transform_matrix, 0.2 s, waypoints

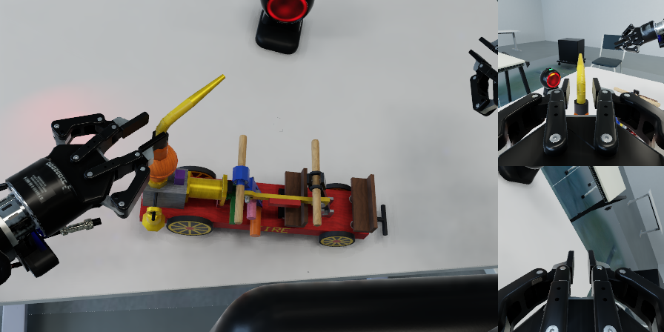R 479 -305 242, 88 7 -47, 45 -47 76, 19. L 325 188 274, 60 -80 -4, -80 -60 1, 31. Camera 3 197 883, 41 -18 -89, -9 -98 16
right matrix: 0.164 0.445 0.880 0.479 0.882 -0.465 0.071 -0.305 0.441 0.765 -0.469 0.242; gripper: 0.019
left matrix: 0.032 -0.800 0.599 0.325 -0.029 -0.600 -0.799 0.188 0.999 0.009 -0.042 0.274; gripper: 0.031

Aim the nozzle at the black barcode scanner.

right matrix: 0.164 0.442 0.882 0.479 0.882 -0.465 0.070 -0.305 0.441 0.767 -0.466 0.242; gripper: 0.022
left matrix: 0.038 -0.797 0.602 0.334 -0.031 -0.604 -0.797 0.176 0.999 0.012 -0.048 0.273; gripper: 0.033
